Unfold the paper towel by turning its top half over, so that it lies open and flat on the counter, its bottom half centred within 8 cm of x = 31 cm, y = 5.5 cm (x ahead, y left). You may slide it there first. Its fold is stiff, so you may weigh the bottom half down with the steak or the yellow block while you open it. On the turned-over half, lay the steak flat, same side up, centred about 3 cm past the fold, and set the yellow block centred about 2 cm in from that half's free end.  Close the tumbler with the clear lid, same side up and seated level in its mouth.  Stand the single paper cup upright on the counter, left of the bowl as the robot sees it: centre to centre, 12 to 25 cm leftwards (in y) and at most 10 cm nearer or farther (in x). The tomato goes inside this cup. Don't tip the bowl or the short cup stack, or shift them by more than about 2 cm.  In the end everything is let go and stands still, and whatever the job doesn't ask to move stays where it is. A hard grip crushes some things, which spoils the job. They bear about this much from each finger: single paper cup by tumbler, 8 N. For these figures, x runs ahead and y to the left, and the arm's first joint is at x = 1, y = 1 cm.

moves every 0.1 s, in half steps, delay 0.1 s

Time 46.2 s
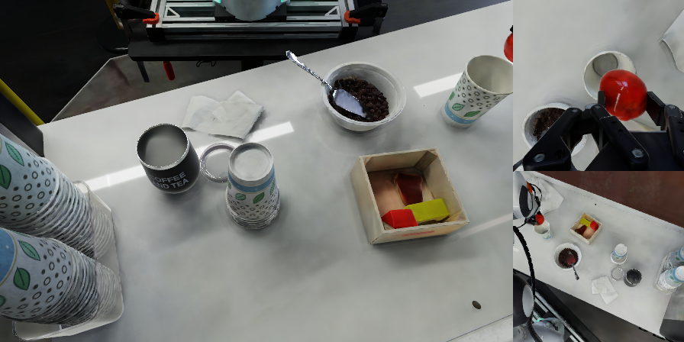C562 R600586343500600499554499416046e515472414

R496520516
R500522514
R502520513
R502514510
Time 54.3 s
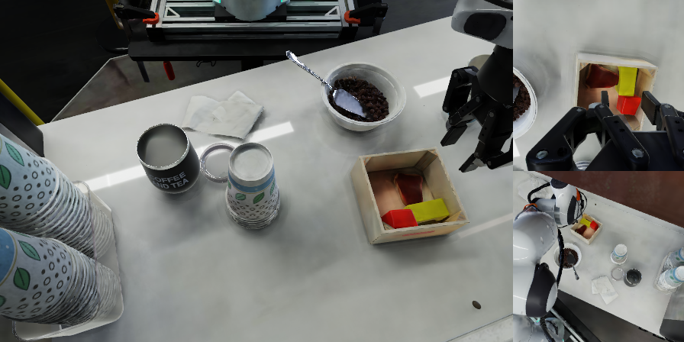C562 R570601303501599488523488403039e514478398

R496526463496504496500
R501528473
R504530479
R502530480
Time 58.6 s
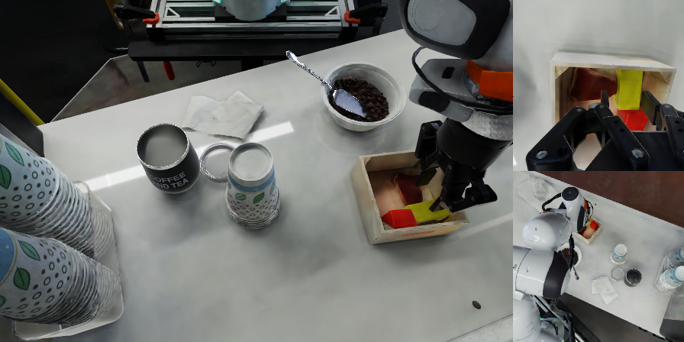C562 R568621297503599485520485403039e517486385

R509534479
R509534479
R509534479
R509530479
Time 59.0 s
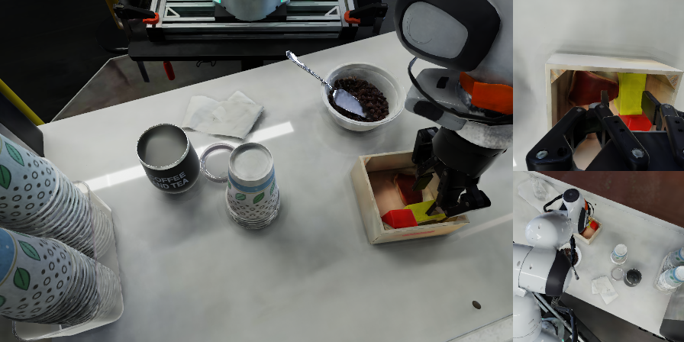C562 R568624296503599485520485403039e518488383

R509524481
R509518481
R509514484
R509512484
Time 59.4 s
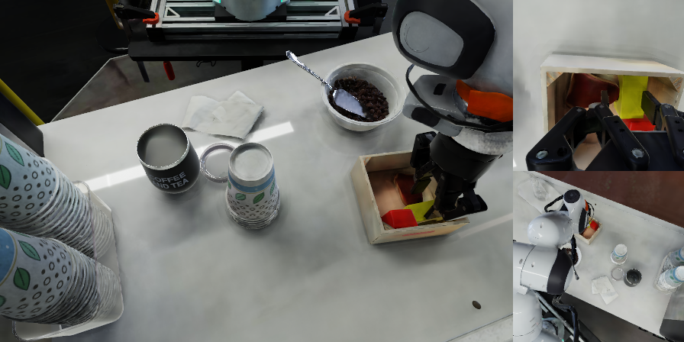C562 R568625296503599486520485403039e519489382

R508512486
R507512487
R504510490
R501508496
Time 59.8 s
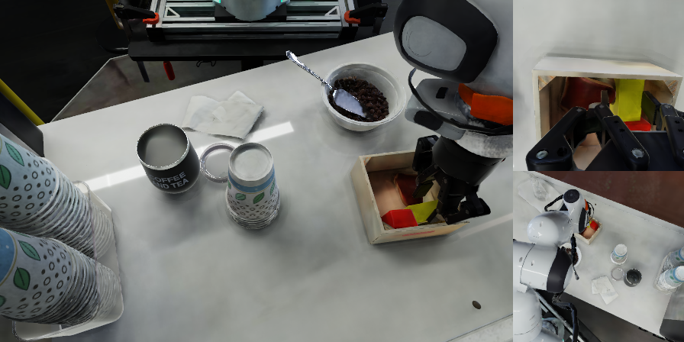C562 R569626294503599484520484403039e520490382

R500508500
R499506504
R499506504
R499506504
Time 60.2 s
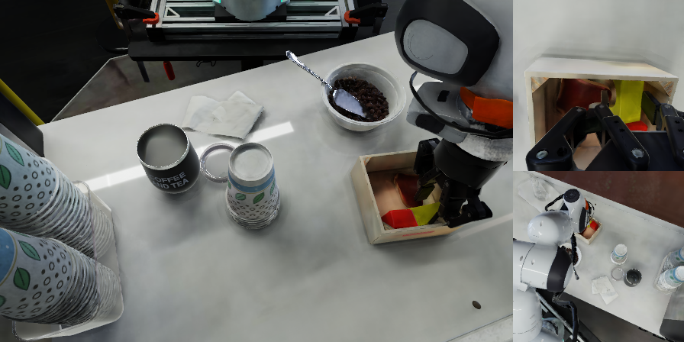C562 R569626293503599483520483404039e520490381

R499500504
R499496504
R499490504
R499484504
R499484504
R499484504
R499484504
R499484504
R499486504
R499486504
R499486504
R499488504
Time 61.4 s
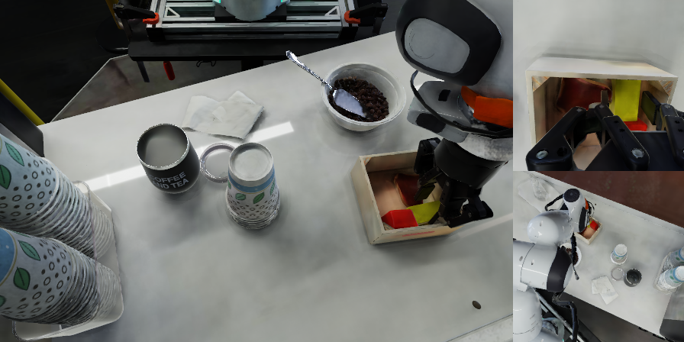C562 R569625293503599484520484403039e520490382

R499492504
R499498504
R499502504
R499504504
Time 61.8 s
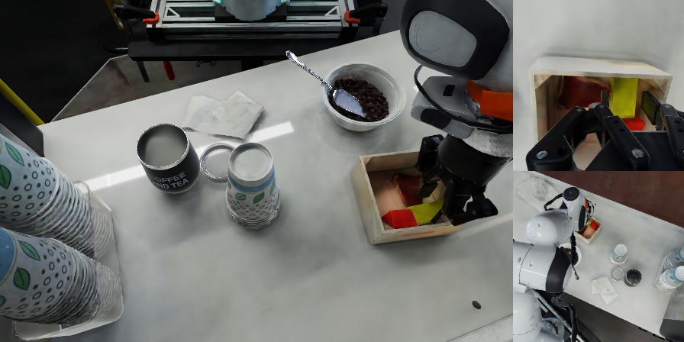C562 R569624293502599484520484403039e520489382

R497504503
R497504503496500499500
R499504501491498497500
R500504500489498498500
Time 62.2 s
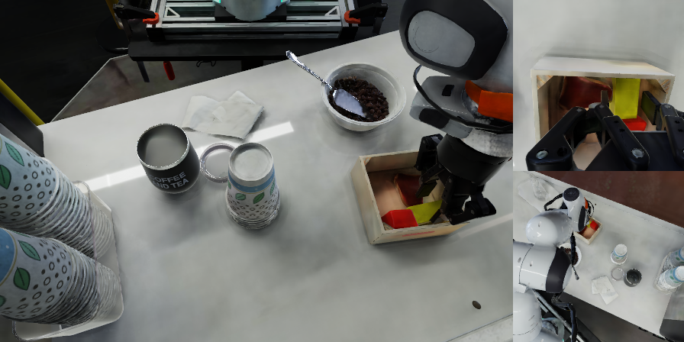C562 R569625294503599484520484403039e520489382

R500502497487498496500
R498500496486498498500
R498498496484498499500
R498496496487498499500
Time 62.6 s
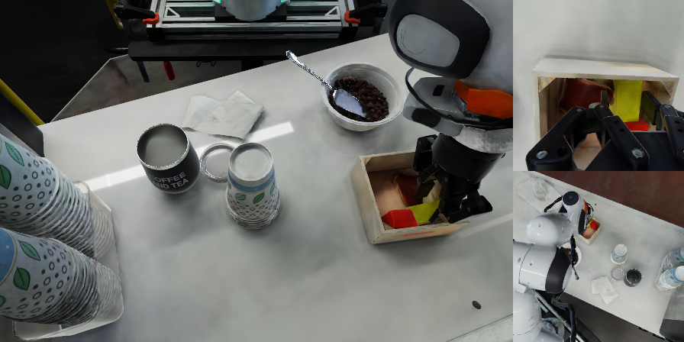C562 R569626294505598480521480404039e520489382

R500496497490500499500
R501494496492500500500
R501494496493500502500
R501494496
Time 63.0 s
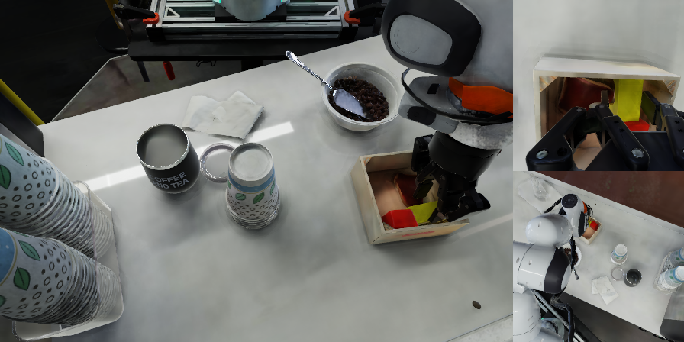C562 R569626294506597478521477405039e520489383

R501496499
hold
hold
hold
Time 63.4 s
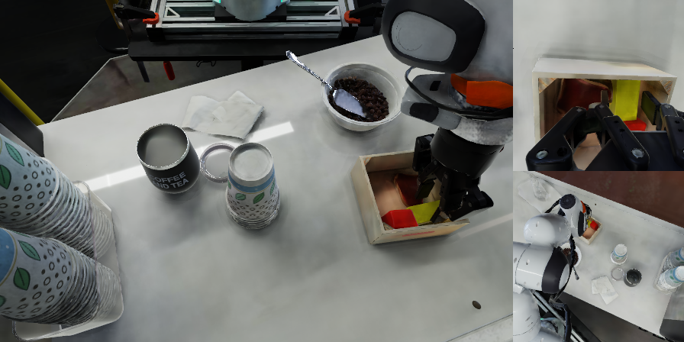C562 R569625293505597475521475406039e521489384

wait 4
R503500497
R503500494
R503500491
R504500490
R504504490
R504506487
R504510490
R504514490
R504516490
R504520490
R504520490
R504520490
R507518490
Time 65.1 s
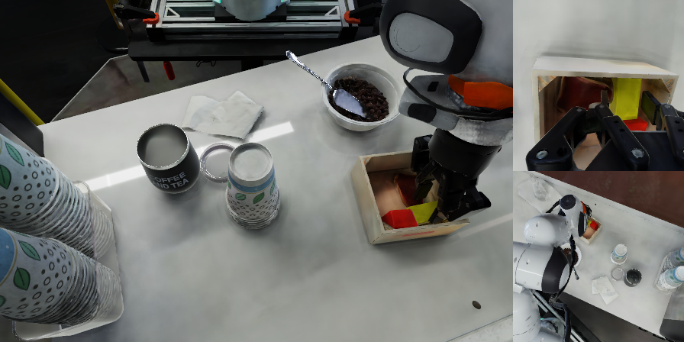C562 R569626293505597475521475406039e521489384

R507516490
R507514490
R507512490
R505512489
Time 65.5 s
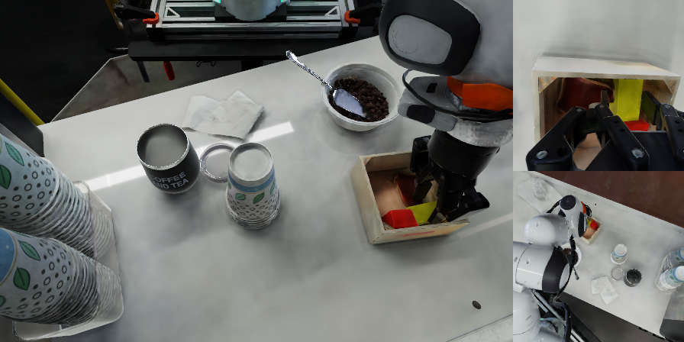C562 R569626294505597475521475406039e521489383

R505508489
R504508493
R503508497
R501508501
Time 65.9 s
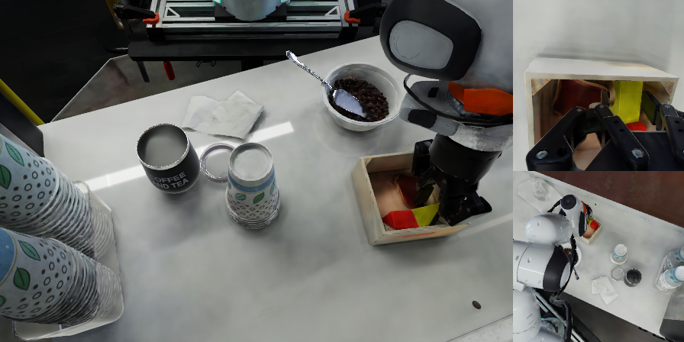C562 R570627292505597475521474406039e522490382

R500508503
R500508503
R499508504
R499508507
R497508509
R498508511
R496508516
R496508519
R495508520
R495508523
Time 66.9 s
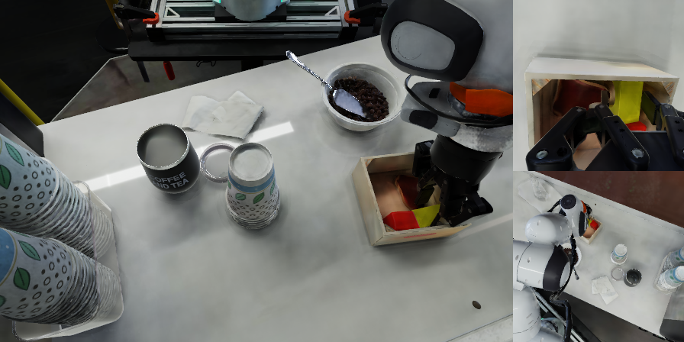C562 R570627292505597474522474406039e522490382

R494508527
R494508527
R494508527
R494508527
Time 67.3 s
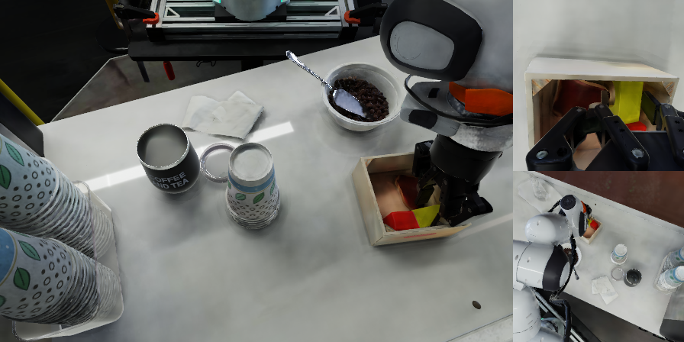C562 R570627292505596474522473406040e522490382

R494508527
R494508527
R494508527
R494508527
R494508527
R492508531
R493506537
R491506541
R490506546
R490504551
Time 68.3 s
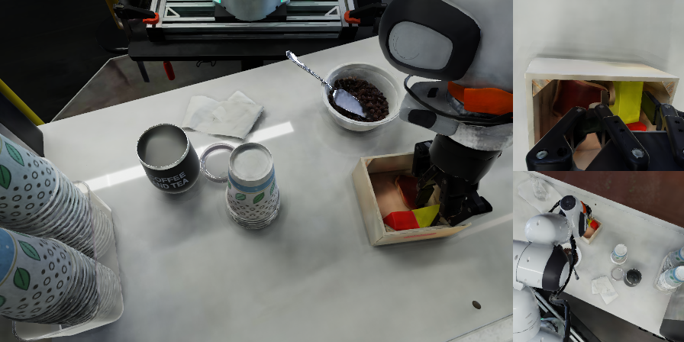C562 R570627292505596473522473406040e522490383

R487504554
R486504553507500501500
R486504547507500501500
R486504544507500501500
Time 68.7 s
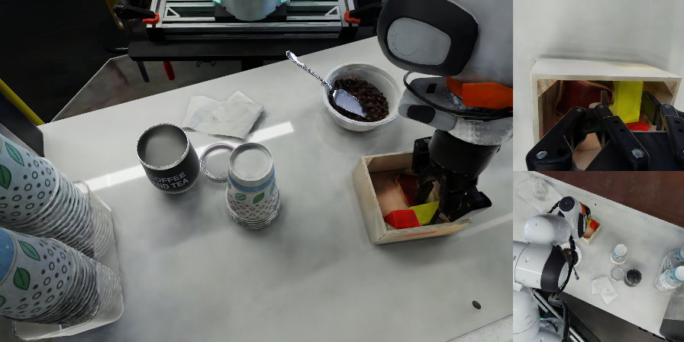C562 R570627293506596473522473406040e522489383

R486504541
R487504540
R487504540
R487504540
R487504540
R490502531
R494498524
R495496517
R496496513
R496494510
R499494504
R500494500
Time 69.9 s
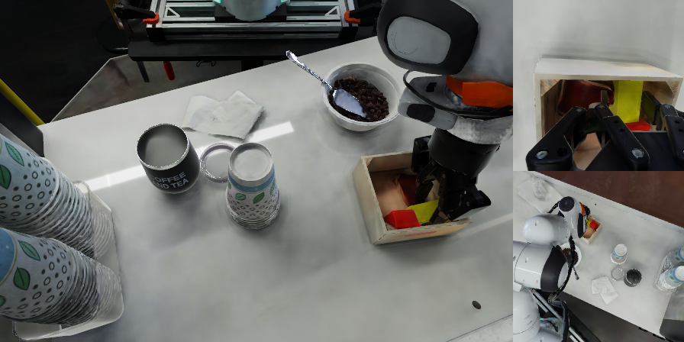C562 R570627294506596473522473406040e522489384

R500494494
R500496492
R498494493
R500494497
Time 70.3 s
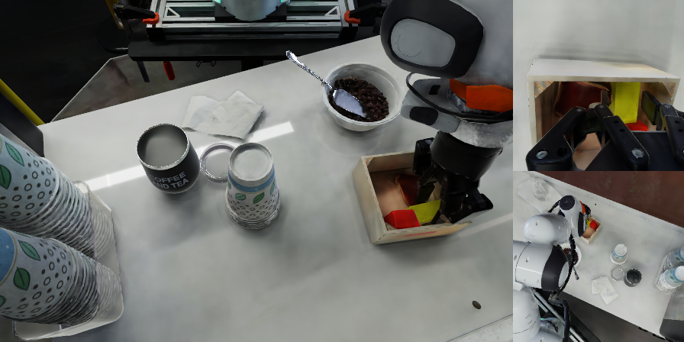C562 R570627293505596474521473406040e522490383

R499492501
R499492504
R497490503
R497490503
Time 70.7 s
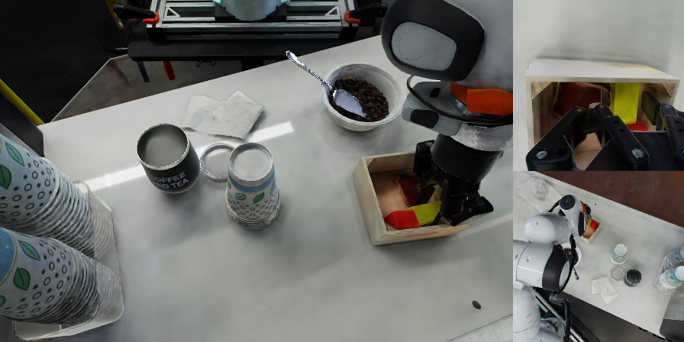C562 R570627292505597474521474406040e522490382

R497490503
R497492503
R497492503
R497492503
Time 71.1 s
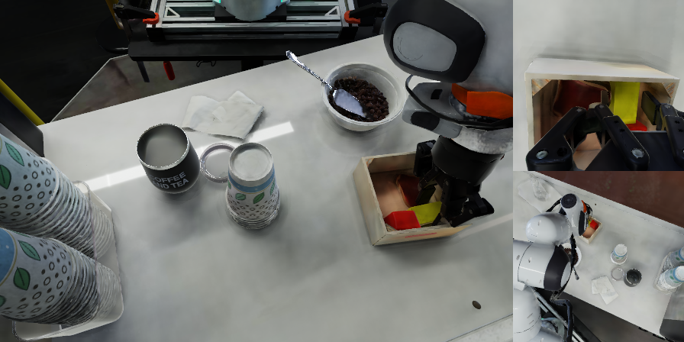C562 R570627292505597476522475406040e522490382

R499494504
R499494504
R499496504
R499498504
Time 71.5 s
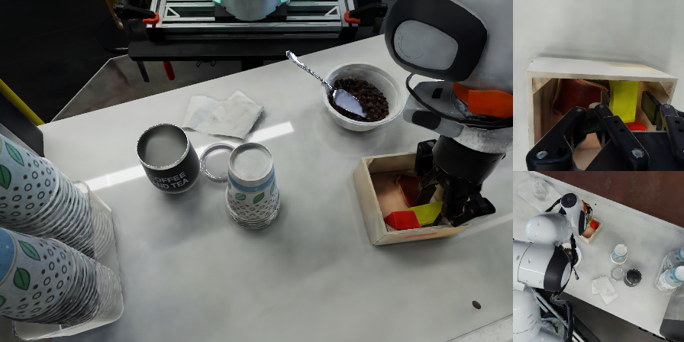C562 R570626292505597476522476406040e521490382

R497500506
R497500506
R497502506
R499502504
hold
